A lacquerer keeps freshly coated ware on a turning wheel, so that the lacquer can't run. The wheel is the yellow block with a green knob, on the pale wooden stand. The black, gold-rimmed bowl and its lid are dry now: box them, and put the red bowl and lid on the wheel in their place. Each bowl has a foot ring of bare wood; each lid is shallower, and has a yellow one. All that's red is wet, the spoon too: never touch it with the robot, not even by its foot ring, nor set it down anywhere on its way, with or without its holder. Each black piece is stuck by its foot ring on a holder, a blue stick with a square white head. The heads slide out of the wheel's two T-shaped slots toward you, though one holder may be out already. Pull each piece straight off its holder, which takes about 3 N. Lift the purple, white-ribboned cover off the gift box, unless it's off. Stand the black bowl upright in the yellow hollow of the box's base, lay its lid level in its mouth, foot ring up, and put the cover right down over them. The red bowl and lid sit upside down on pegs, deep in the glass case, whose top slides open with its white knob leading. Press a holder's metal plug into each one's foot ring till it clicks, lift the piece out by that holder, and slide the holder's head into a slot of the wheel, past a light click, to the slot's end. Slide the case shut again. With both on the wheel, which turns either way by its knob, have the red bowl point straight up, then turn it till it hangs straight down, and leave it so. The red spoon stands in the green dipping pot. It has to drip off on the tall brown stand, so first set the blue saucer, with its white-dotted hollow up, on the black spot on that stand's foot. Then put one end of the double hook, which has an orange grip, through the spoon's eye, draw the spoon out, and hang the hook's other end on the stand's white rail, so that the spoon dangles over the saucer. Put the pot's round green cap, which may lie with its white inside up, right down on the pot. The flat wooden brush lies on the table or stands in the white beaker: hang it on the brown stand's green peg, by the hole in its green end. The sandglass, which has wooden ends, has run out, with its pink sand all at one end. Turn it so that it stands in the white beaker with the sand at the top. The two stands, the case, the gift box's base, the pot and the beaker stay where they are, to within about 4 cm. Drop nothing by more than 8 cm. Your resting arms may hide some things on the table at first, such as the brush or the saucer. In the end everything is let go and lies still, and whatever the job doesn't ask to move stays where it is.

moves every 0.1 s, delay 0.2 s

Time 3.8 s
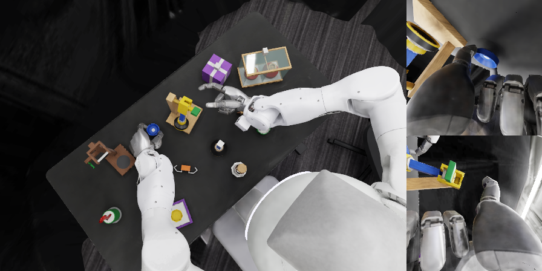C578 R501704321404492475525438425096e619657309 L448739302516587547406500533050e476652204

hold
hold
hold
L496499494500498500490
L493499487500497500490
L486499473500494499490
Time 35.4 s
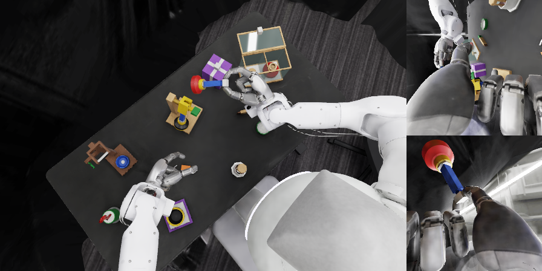C578 R517675325401488500496530405020e637674295 L487700266585547522448572546068e464638160

Re500509491 L517478549498488476494
Re500512488 L516480548497488476500
L514485541497487476493e504506529
L513490534498487475495e505507523
L510493530498486475494
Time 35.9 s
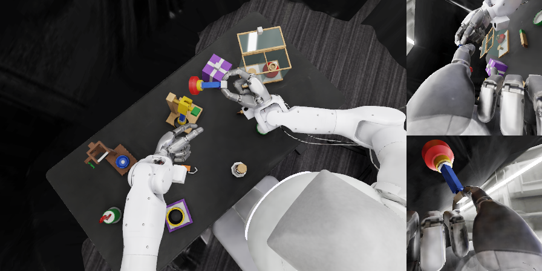C578 R516675324401485500495530405020e635681289 L495688293590507543477592533056e465643178

Re500515484 L509495528497486475500
Re499517481 L509496528497486475493
L509496527498487475495
L508496525498488476494
L508496523498489478500
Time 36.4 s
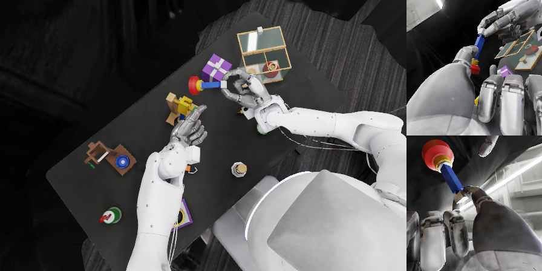C578 R516675324401485500495530405020e635684286 L500684309569470565515595528043e468650187

Re498516480 L506498516498492485500
Re497517478 L504500509499495492500
R501502501 L502500504500498497500
hold
hold
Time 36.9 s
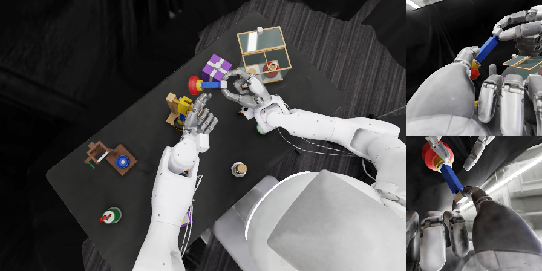C578 R516675324401485500495530405020e635687282 L502683317548454575537588530038e472658192

hold
hold
hold
hold
hold
